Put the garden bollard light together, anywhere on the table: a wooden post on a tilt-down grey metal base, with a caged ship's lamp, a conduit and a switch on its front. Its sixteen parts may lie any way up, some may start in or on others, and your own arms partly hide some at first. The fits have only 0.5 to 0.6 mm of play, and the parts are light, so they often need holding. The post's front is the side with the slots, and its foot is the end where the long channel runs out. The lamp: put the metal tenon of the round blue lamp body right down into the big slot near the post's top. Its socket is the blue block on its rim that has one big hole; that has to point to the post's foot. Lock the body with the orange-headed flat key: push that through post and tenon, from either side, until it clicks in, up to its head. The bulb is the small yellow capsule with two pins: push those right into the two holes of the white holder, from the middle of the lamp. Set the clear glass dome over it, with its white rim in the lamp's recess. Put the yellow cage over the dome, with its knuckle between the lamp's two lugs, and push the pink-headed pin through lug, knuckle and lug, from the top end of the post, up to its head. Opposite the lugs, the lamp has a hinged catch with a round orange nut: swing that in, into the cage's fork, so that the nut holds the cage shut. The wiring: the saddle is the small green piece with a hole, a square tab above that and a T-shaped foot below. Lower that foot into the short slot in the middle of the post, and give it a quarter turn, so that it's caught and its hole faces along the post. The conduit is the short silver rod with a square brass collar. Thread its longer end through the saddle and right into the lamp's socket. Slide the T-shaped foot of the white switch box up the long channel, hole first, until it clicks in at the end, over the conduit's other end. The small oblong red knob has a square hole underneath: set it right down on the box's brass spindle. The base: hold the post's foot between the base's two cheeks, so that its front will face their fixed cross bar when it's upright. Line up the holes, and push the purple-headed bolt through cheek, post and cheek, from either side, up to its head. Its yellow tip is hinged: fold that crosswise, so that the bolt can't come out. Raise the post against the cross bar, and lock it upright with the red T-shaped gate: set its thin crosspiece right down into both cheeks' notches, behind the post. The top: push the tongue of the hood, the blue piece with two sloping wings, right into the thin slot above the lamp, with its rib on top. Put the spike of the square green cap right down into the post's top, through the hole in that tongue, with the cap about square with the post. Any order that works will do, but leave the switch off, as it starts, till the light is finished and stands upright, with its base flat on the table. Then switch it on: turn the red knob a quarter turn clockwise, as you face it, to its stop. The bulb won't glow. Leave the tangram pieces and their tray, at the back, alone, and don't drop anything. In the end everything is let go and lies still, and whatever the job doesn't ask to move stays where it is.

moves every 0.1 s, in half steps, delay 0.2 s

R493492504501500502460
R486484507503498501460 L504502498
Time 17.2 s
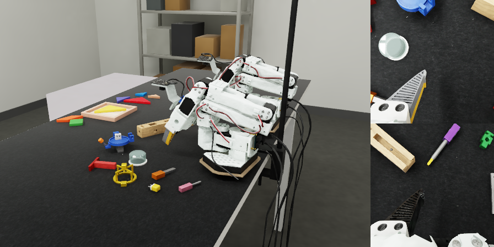C519 R517569486453585524526487596111 L492573432453586521544502590110

R477478512497502499460 L504504498
R471476517494506497460
R473494518486516489460
R475508517479524486473
R475516517473530483489
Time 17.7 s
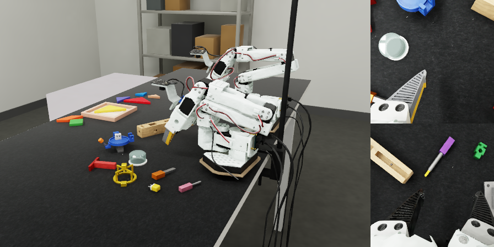C519 R512565489456587523529490595046 L492573432453586521544502590110

R472518519472536481500
R471522522471542475500
R473526521470544468500
R476524519473542469500
R478520518479540473500
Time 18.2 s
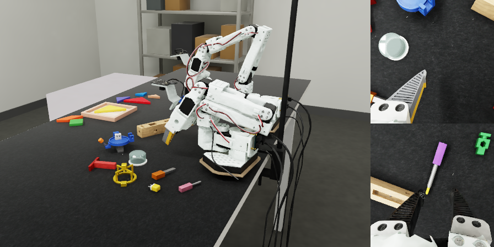C519 R504568493478597510559504581028 L492573432453586521544502590110

R482514514486528482500
R488512511491518487500
R495506507496510493500
R500504504
hold
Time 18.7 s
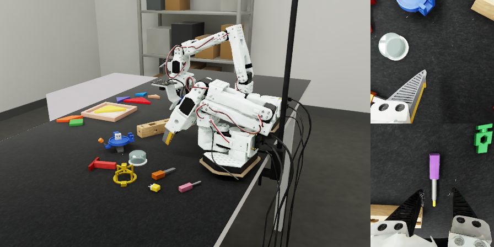C519 R500573496500600499579501562028 L492573432453586521544502590110

hold
hold
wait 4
R490510512501498502500
R477518521503496505500
R487524514501498502500
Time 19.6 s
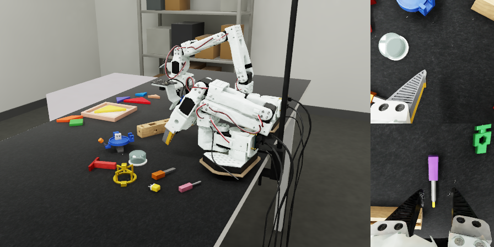C519 R500573497500600498579501561028 L492573432453586521544502590110

R499526503499498498500
R506524499
R505520502
R506512503
R504502507501498502500
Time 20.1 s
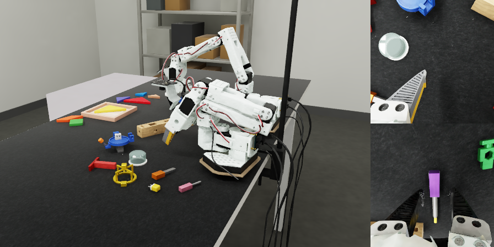C519 R498578499499600499580502560028 L492573432453586521544502590110

R503500505
hold
hold
hold
R502502499500498500473
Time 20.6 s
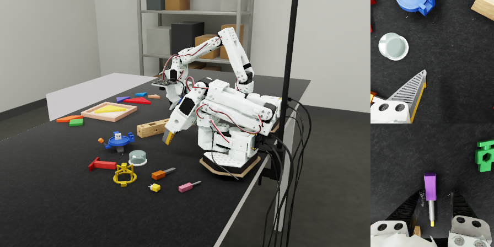C519 R498579500498600499580502560028 L492573432453586521544502590110

R500500500500500500473
R500500500500500500485
R498500501500498500489
R498500501500498500489
R500498500501500502489
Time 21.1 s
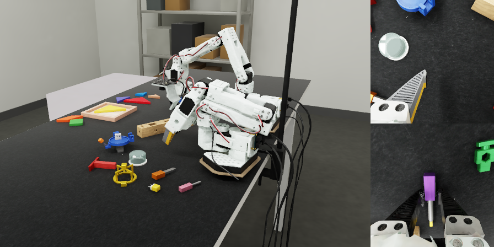C519 R498579500498600499580502561012 L492573432453586521544502590110

R502500499
hold
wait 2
R503476510500504500490
R509454518500508500490
R524436546502526504490
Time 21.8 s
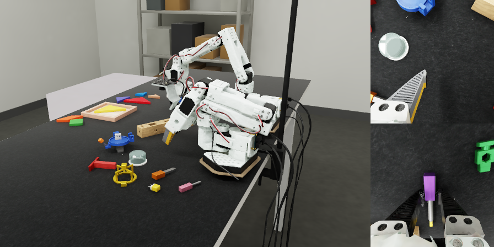C519 R499579500499600499580501560012 L492573432453586521544502590110

R536428569503538505490
R557442579502546504490
R566458579502550504490
R579472574501550502490
R588484569504552503490
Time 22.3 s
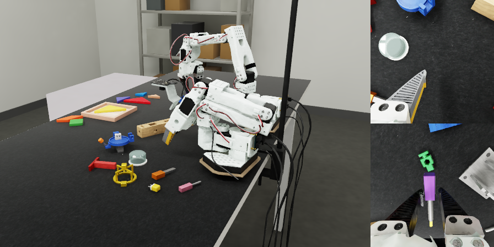C519 R511564516498600500595502531012 L492573432453586521544502590110

R598496562505552502490
R601500556508552503490
R605510542504552500490
R610514533503550501490
R608528521500548500490
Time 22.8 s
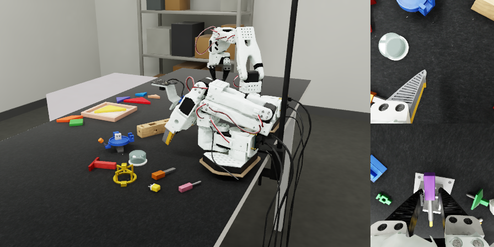C519 R536564530498600502599503484012 L492573432453586521544502590110

R606540513497546499490
R591548502494540501490
R582548498494534501490
R549542495496520500490
R523540492496510500490
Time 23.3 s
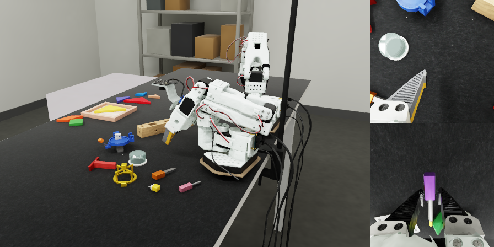C519 R561575532498600499585501448012 L492573432453586521544502590110

R504524495
R503512496
R501504502
hold
hold
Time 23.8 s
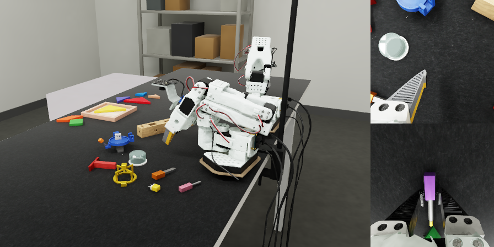C519 R564579532498600499583501444012 L492573432453586521544502590110

R500504496
R500504496
R499504498
hold
R501504497
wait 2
R496500500498500501514
R489496501498500501510
R489496501500500500507
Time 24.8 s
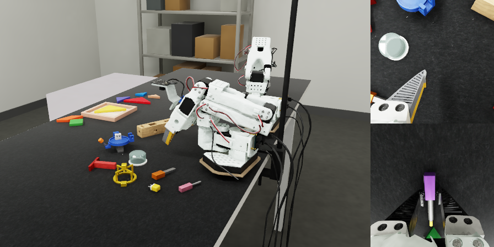C519 R564579533498600499583501444013 L492573432453586521544502590110

R491498500
R492498502
R492498502
R492498502
R492496502
R492498502
R492498502
R496498502
hold
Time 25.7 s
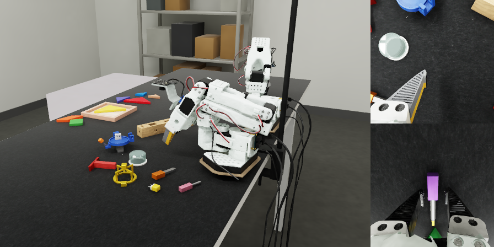C519 R563579533498600500583501445021 L492573432453586521544502590110

hold
hold
R496480500502494499500
R491460500504490500500
R470448511522478495511
R450446517537466494511
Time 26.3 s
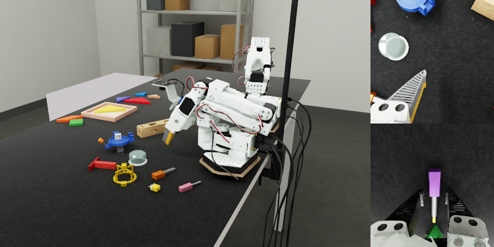C519 R561577532498600498584501446021 L492573432453586521544502590110

R427444511545452495507
R414446504549446495500
R405456495555442496500
R400464486558440499500
R399474474560438503500
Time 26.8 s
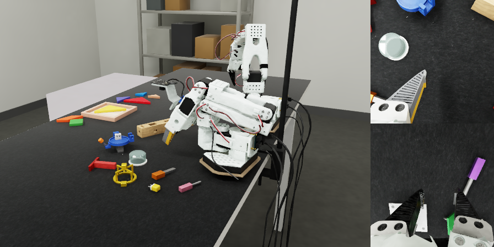C519 R542565534495594534598510486032 L492573432453586521544502590110

R398480465559436505500
R408488458556442507500
R419494457553448511500
R437508456540456508500
R452520460531464507500
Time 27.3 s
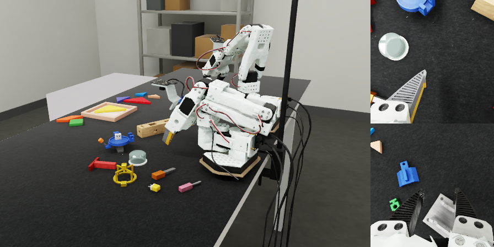C519 R517562525462565566590509544032 L492573432453586521544502590110

R465524467526472507500
R473532469520476503500
R476532476518482504500
R478534480516484505500
R483536484513488502500
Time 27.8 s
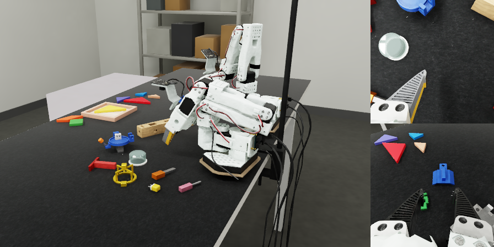C519 R506567517440544567576503565032 L492573432453586521544502590110

R488536490511490503500
R491528496510494502500
R492522497507496501500
R494506501506498503500
R497498504505500502500
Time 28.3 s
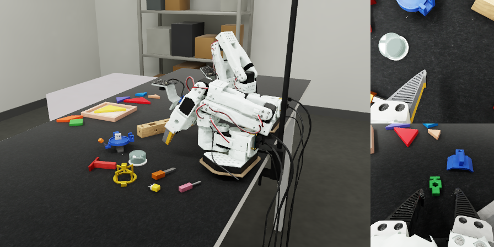C519 R504577513435540565571501570032 L492573432453586521544502590110

R497492506505500502500
R497492506505500502500
R497492506505500502500
R497492506507500501500
R497494504
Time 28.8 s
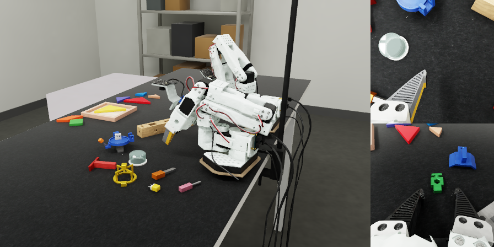C519 R504578513435540564571501571032 L492573432453586521544502590110

R498496501
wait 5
R497498511500504504500
R495496521498506505500
R494504519496506502500
R495514512
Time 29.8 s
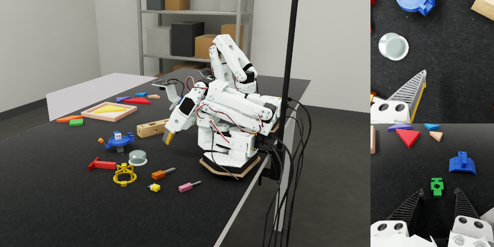C519 R503577514434537565570499571032 L492573432453586521544502590110

R498514513496504497500
R501516511496502493500
R505508513500504496500
R510508511499506498500
R508506507
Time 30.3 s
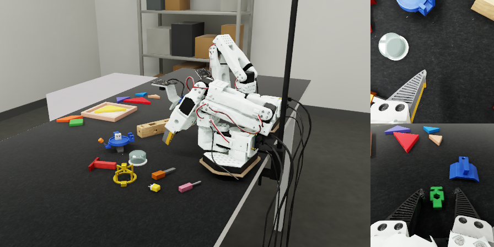C519 R500577518434536566571499571032 L492573432453586521544502590110

R506506503
R505506502
R505506502
R505506502
R505504502
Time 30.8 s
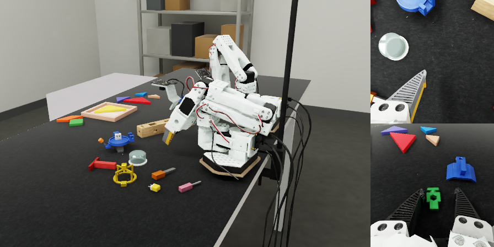C519 R501578519435536567572499570032 L492573432453586521544502590110

R503502501
R504504500
R503504501
hold
hold
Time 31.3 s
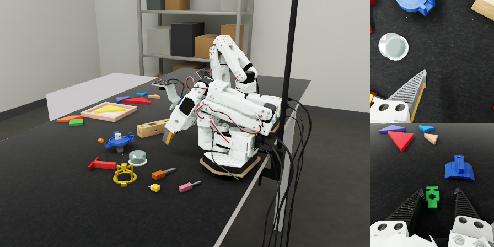C519 R501578519436537567572499569032 L492573432453586521544502590110

hold
R502498499
R502494499
R501496497499500498469
R500498500500500500469
R500498500500500500481
R499498498500500500484
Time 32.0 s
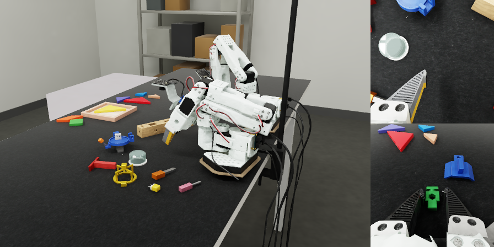C519 R501578519436537567572499569018 L492573432453586521544502590110

R502498499500500500484
R502498499500500500484
hold
hold
hold
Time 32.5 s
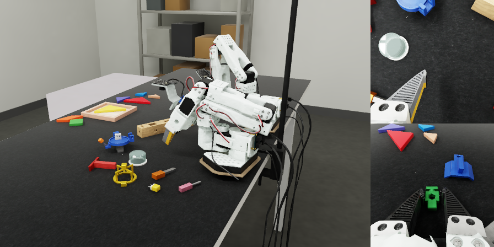C519 R502578519436538567572499569017 L492573432453586521544502590110

hold
R504488498495502498490
R505478497490502498490
R516482492480504488490
R528492488470506477490
R528492488470506477490
R525492487470506477490
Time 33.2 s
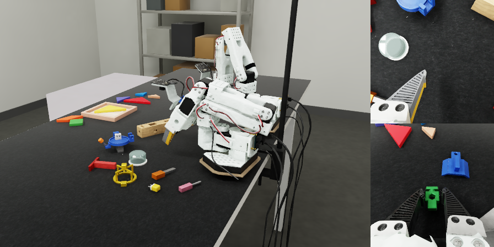C519 R505576517444555562574499568017 L492573432453586521544502590110

R521490489469506480490
R520488492472508481490
R521490489468508478490
R523488488466510477490
R528492481458510472490
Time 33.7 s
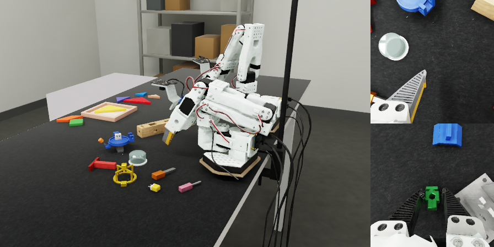C519 R512576512462581544576500565017 L492573432453586521544502590110

R533496476450512465490
R537496472443512460490
R541498465438514455490
R539498466440514459490
R536500465443512460490
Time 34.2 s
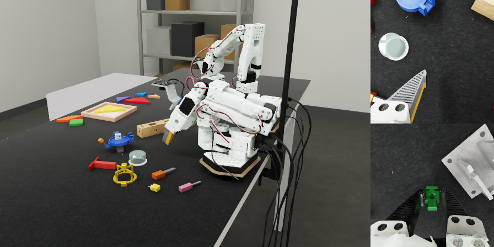C519 R522574505496600502582501558017 L492573432453586521544502590110

R522514482465510475490
R505526497488506490490
R501520497495502496490
R503512496496502497490
R501508497
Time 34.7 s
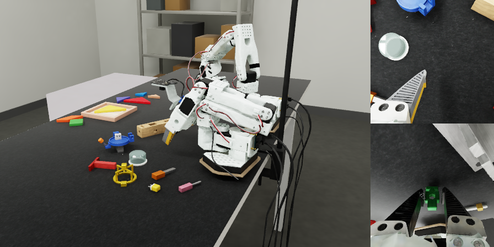C519 R529577498520592467585500552017 L492573432453586521544502590110

R498504501
hold
hold
hold
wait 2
R499502494499498498514
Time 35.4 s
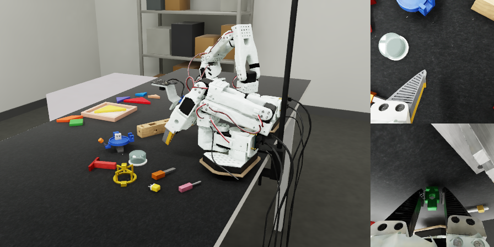C519 R529578498520592467586500552017 L492573432453586521544502590110

R498500488496494497510
R497498490498496496508
R496498493
R495498496
R498498496
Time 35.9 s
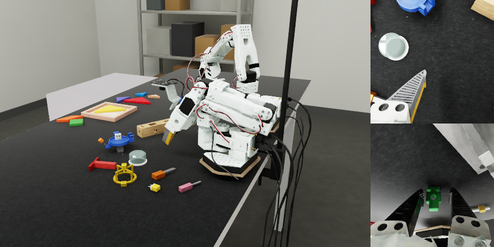C519 R529578498521592467586499552026 L492573432453586521544502590110

hold
hold
R498498496
hold
hold
hold
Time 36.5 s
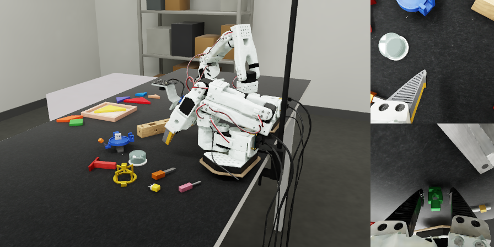C519 R529578498521592467585499552026 L492573432453586521544502590110

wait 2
R491478509502494504500
R482458518503490505500
R451460514510458515513
R426472500513428525513
R414482482512414528509
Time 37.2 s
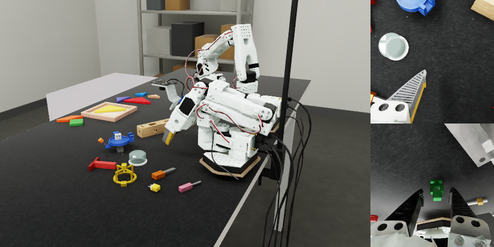C519 R525573498523593470579501561031 L492573432453586521544502590110

R411486472512414528500
R414490457509414527500
R418490446508414528500
R425498433507412526500
R430504426504412525500
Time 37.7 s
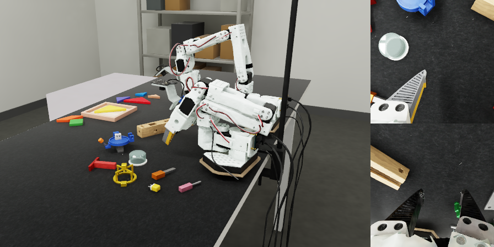C519 R504570489517598492512506599039 L492573432453586521544502590110

R450508425503422519500
R463512429501432515500
R476512445500450509500
R489510461500466504500
R494506480500482504500
